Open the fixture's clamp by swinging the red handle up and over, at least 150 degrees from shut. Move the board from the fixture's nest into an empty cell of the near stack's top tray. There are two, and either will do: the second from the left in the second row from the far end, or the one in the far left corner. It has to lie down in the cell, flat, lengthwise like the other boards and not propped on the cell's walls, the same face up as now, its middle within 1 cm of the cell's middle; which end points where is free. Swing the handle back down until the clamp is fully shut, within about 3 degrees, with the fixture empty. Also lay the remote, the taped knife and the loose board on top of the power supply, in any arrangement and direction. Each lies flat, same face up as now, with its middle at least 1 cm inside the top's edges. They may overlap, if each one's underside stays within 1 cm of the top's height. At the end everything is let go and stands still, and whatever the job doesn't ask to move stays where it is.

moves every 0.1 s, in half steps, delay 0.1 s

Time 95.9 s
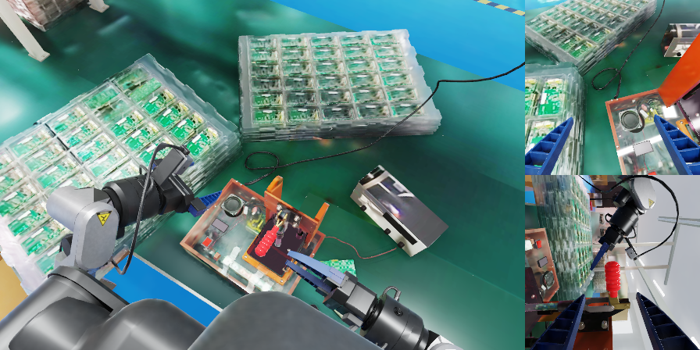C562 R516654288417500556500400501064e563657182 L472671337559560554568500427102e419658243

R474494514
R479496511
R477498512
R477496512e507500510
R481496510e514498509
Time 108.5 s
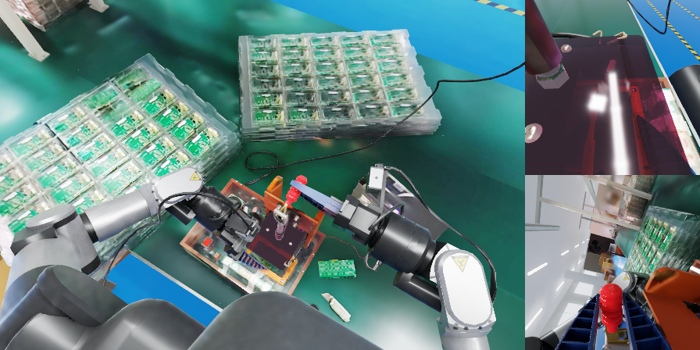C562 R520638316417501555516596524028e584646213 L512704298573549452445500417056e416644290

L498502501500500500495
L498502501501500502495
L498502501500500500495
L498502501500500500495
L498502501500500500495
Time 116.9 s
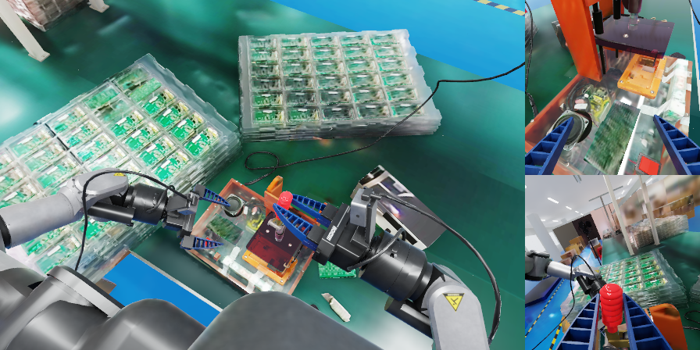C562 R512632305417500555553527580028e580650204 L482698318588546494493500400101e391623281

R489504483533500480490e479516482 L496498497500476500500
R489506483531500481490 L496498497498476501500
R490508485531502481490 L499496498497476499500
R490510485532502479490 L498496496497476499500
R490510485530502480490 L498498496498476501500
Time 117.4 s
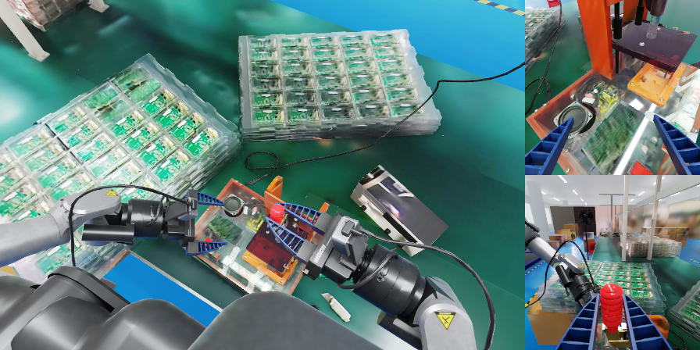C562 R509633300416501555555491583028e577653199 L481698318587547513515499401101e387621273

R491512487531500481490 L499500498499476503500
R491514487531500481490 L501500497497476504500
R493516488531502481490 L501498497497476504500
R493516488533502480490 L499498498496476505500
R494518489530502480490 L499500498496476505500
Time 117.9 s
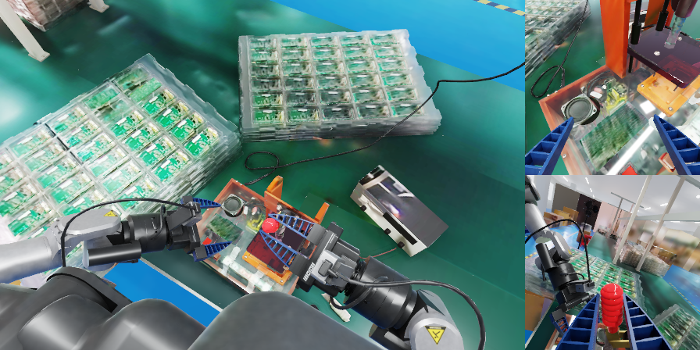C562 R506637297416500555549456575028e573655194 L481698319581550531536499407101e385620266

R494518489530502480490 L500500496496476505500
R495520491532500479490 L501502493494476506500
R496520493531500481490 L502502495492478506500
R497520495531502481490 L502500495492478506500
R497522495531502481490 L503500496495478507500
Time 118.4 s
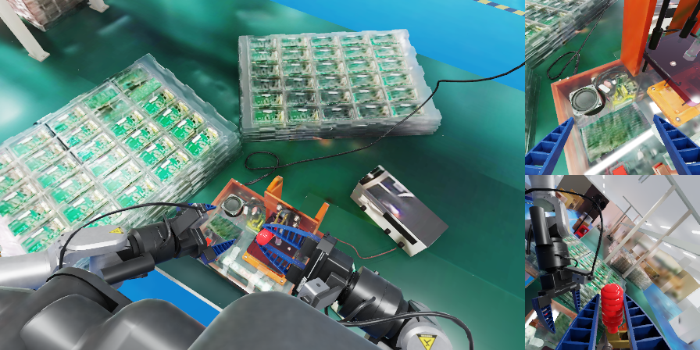C562 R505641294416500555537427557028e569657190 L481698319569557545556498417101e384620264

R498522496530502480490 L503500496494478506500
R499522498528502481490 L505500497494480506500
R500514500517500489490 L505498497497488504500e506506511
R501514502516500492490 L505498497496490502500
R501518502520502487490 L500502500497488506500
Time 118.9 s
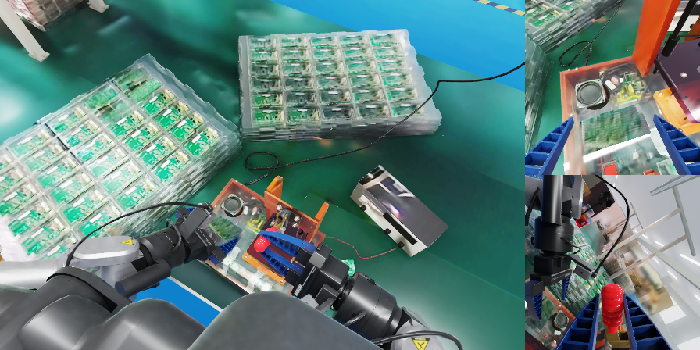C562 R504646293416500554524411538028e566657188 L481698318558562553568499427101e385623264

R501516502518502488490 L504500498496488505500
R501516502517502489490 L505502497497488504500
R502514504517502489490 L504504498497488504500
R502514504515500490490 L505504497497488504500
R502512504513500491490 L505504497497490504500
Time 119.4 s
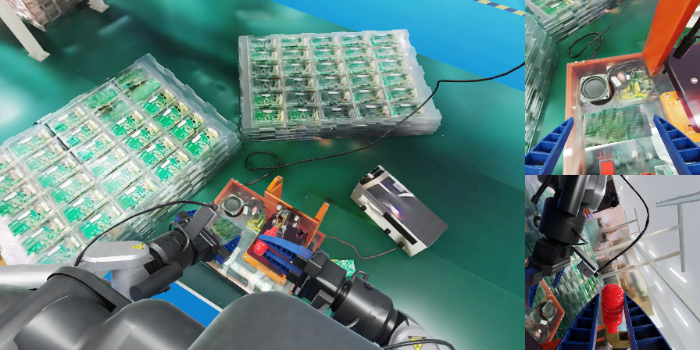C562 R504649293416500555514403522028e564658187 L480699318548566558577501436101e388627265

R502512504512502493490 L505504497496492502500
R503512505514502492490 L504504498496494502500
R503512505513502491490e503498501 L504506498497494504500
R503512505511502492490e506498499 L505506497497494504500
R503512505510500493490 L505504497498494501500
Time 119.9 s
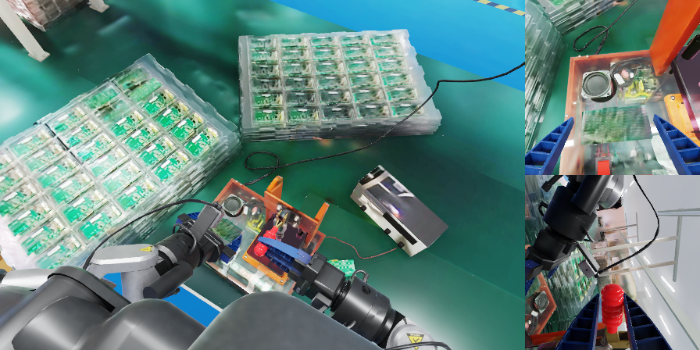C562 R504651293416500555506401509028e563658187 L481701318542569559581502441101e390632264

R503512505511500492490 L504504498498496501500
R503512505513502491490 L502504499499496503500
R504512507513502491490 L503504501499496503500
R504512507513502491490 L504504498498496501500
R503510505511502494490 L504504498498496501500
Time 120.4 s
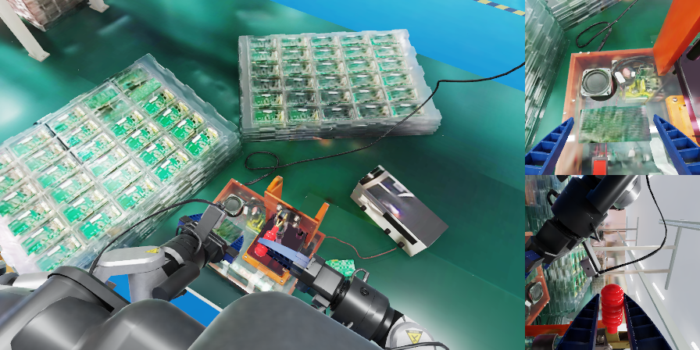C562 R505653294416500555498400497028e563658187 L481701318538570560583502444101e392636264

R503506505
R503506505e509498500
R502506504e510496502
R502506504
R502506504
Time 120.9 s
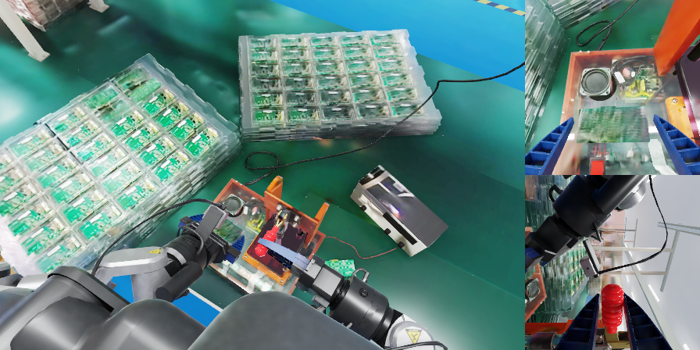C562 R505653294416499555498400495028e564658187 L482702318538570560584502445101e393637263

R502506504
R503506505
R502506504
R502506504 L500504500
R502506504 L500508500
R502506504 L503506501
R502506504 L503506501
R503506505 L503506501
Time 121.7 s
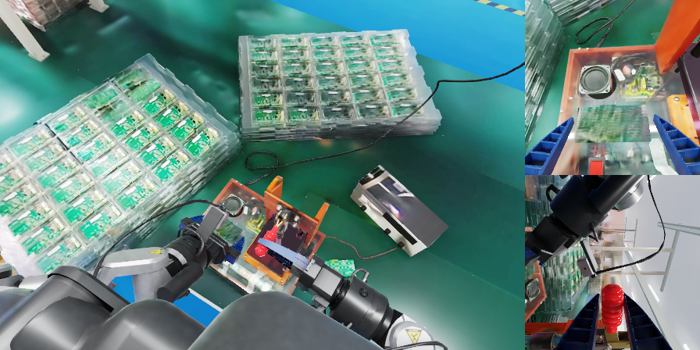C562 R505653294416499555498400495028e564658187 L482704318537571560584502445101e394638263

R502506504 L503506501
R502506504 L503506501
R502506504 L501508502
R502506504 L500506500
R502506504 L500504500
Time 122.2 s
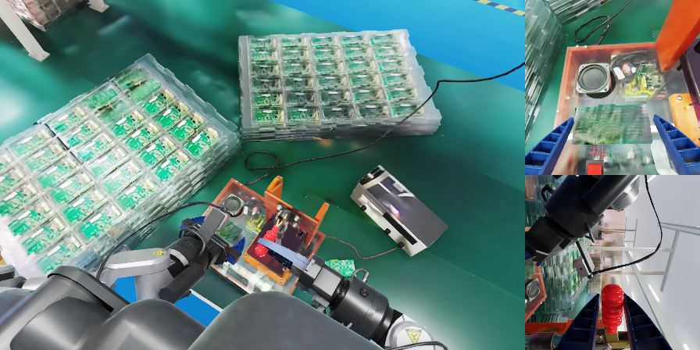C562 R505653294416499555498400495028e564658187 L482706318537571560584503445101e394638263

R502506504 L502506499
R502506504 L496504502
R502506504 L494500506
R502506504 L491500505
R502506504 L491500505
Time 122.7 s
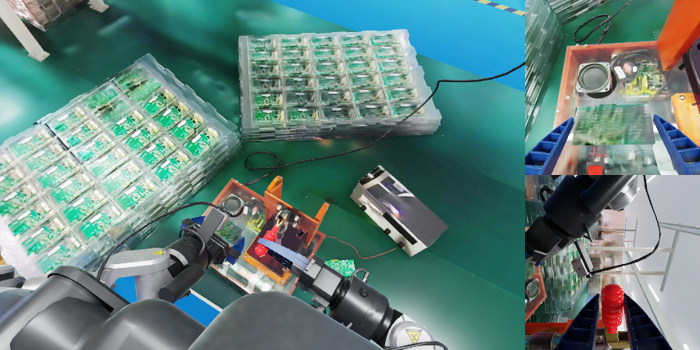C562 R505653294416499555498400495028e564658187 L481706318538571560583502445101e394638263

R502506504 L491500505
R502506504 L491500505
R502506504 L493502504
R503506505 L496504502498500496500
R502506504 L498504501
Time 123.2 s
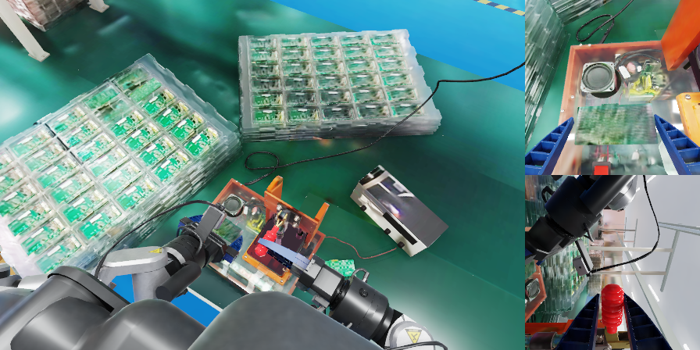C562 R505653294416499555498400495028e564658187 L480706319539570560583501445101e393637263

R502506504 L496506500498500496500
R502506504 L496508500
R502506504 L493510499
R502506504 L500500500500500500500
R502506504
